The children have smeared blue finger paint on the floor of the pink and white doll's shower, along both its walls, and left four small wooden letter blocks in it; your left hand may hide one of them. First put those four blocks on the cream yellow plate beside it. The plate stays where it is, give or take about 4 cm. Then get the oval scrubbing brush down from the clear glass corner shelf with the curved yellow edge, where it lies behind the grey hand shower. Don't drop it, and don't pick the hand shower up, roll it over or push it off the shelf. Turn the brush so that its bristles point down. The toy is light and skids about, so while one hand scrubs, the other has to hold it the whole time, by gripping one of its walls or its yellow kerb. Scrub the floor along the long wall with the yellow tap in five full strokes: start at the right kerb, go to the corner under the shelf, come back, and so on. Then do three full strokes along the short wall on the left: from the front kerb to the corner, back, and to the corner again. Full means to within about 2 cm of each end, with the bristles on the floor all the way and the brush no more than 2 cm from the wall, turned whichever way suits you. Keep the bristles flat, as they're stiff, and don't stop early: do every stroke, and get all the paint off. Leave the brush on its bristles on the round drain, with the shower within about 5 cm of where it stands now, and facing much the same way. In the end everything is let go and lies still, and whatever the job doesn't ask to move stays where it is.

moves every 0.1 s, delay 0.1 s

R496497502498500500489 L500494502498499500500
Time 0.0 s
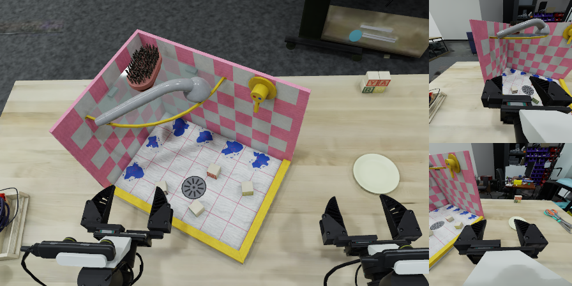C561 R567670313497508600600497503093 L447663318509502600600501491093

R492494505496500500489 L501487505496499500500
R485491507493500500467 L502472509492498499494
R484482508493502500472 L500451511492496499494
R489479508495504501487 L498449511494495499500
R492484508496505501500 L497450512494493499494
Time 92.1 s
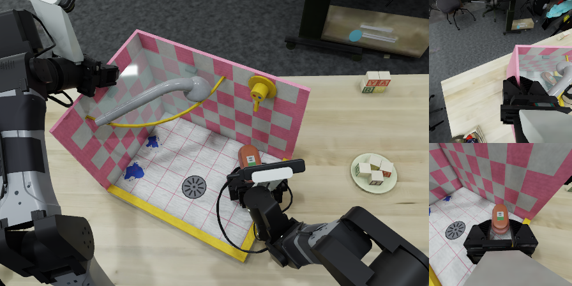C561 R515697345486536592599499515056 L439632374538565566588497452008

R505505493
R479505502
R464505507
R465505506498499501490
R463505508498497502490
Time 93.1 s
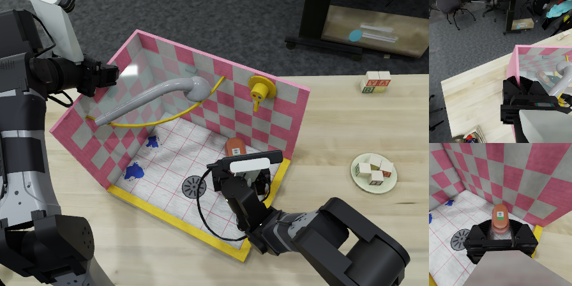C561 R502697353488536592599497514056 L439632374538565566588497452008

R452504513498494502490
R452504514498494502490
R452504513498494502490
R451504513498494501490
R450503513498494501490
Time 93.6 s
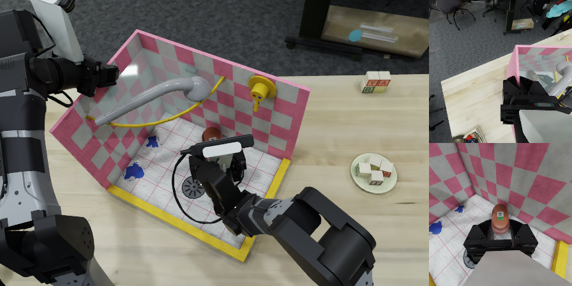C561 R487697362484537592598497518056 L439632374538565566588497452008

R451504512499493502490
R451503512499493502490
R450504512498493501490
R450503511498493501490
R450503511499494501490
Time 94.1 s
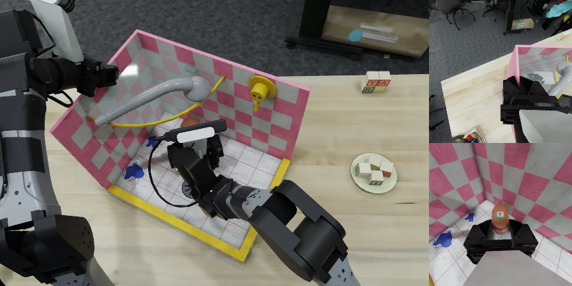C561 R471697371480537591597497523056 L439632374538565566588497452008

R451503511499494501490
R455503510499495501490
R460503507499495501490
R470503502499496501490
R487490493499497501490
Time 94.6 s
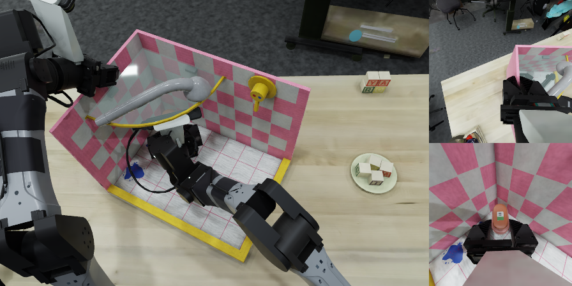C561 R457697378476537590596497527056 L439632374538565566588497452008

R501477486499497501490
R502478486499498501490
R499479488
R495479492500498503490
R495479493500498503490
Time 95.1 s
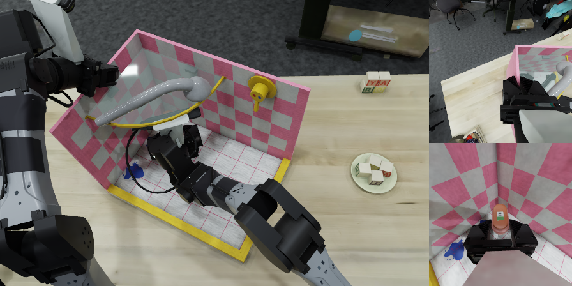C561 R458697376475539589596497528056 L439632374538565566588497452008

R494480493501498503490
R494480494501498503490
R494480495501499503490
R494481497501499503490
R495484499502500503490
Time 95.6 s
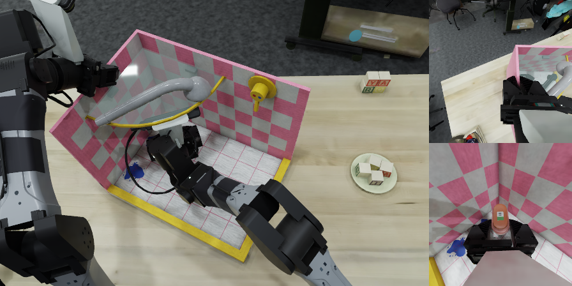C561 R458696375474540588595497530056 L439632374538565566588497452008

R498490501501500503490
R500496501
R500499502
R501499502
hold
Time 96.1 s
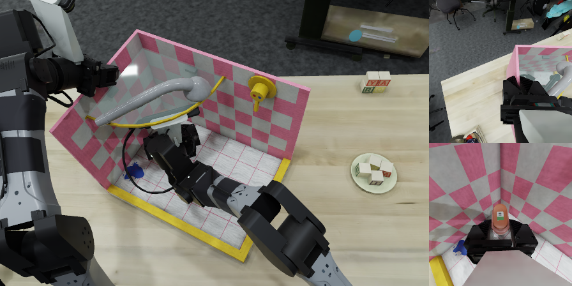C561 R457693374473539588595499530056 L439632374538565566588497452008

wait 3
R499500497
R497500493
R492499483
R487499473
R483497465
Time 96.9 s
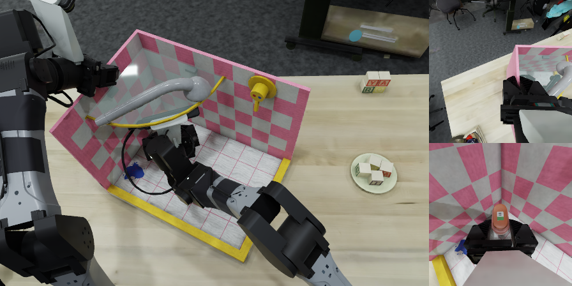C561 R455692372472538588595500531056 L439632374538565566588497452008

R483496462
R487496464
R491496467500504498490
R493496468500504498490
R492495468501504499490
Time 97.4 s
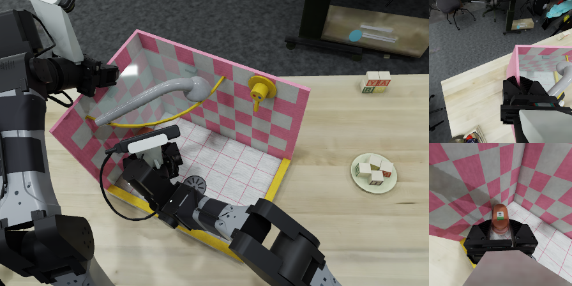C561 R445690357468539587594500534056 L439632374538565566588497452008

R492495468501504499490
R493498471501504498490
R498499481501505498490
R500504487501505499490
R501506492502505499490
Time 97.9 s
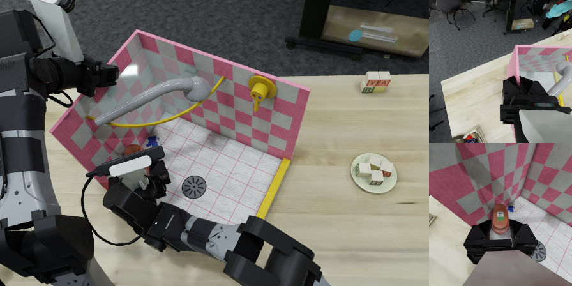C561 R439689345468539586594500535056 L439632374538565566588497452008

R502507494502504499490
R501512494501504498490
R502516494501503498490
R503520495501503497490
R503524496500503496490
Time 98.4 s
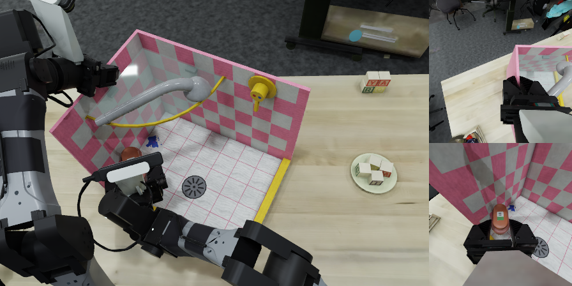C561 R437688343468537587594503533056 L439632374538565566588497452008

R505529496500503494490
R505531496500503494490
R505534495500503494490
R505536495499502493490
R505537496499502493490
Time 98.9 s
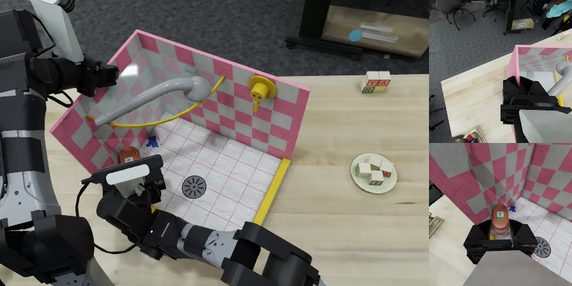C561 R436686342468535588595504532056 L439632374538565566588497452008

R506537496498502493490
R506537496498502492490
R506537496498502492490
R506536497499502492490
R505533497499501493490
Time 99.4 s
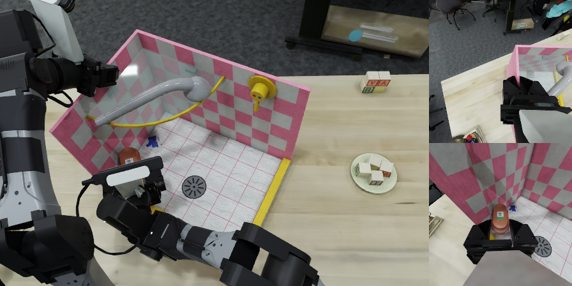C561 R436688342469535588595504532056 L439632374538565566588497452008

R505522498499501495490
R503508500
R501497502
R500496501
R500496501
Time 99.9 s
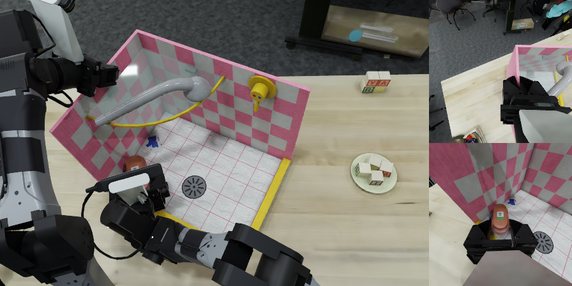C561 R438696341472538588595499531056 L439632374538565566588497452008

R499496501
R499496501
R499496501
R499496501
R499496501
R499497501
R499497500
R499505500
R499514500
R507513514
R516516526
R522517535498500496490
R522517532498499495490
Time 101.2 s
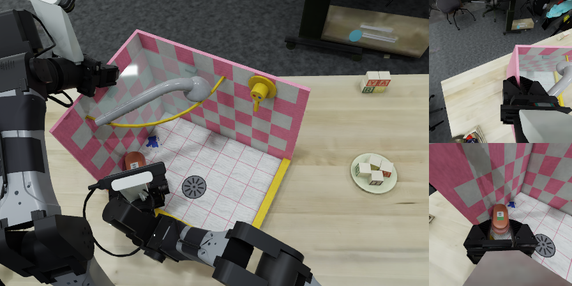C561 R439695344471535589595502530056 L439632374538565566588497452008

R520515532498498496490
R516515531498497496490
R511514526498496497490
R512513529498496498490
R513513534499496498490
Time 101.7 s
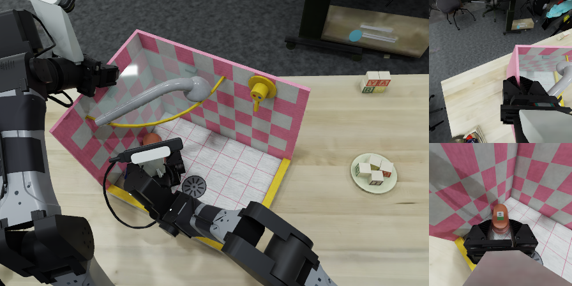C561 R448696358474537589596500528056 L439632374538565566588497452008

R511512531499496498490
R511510534499496498490
R509506535499495499490
R510505539499495500490
R508506531499496500490
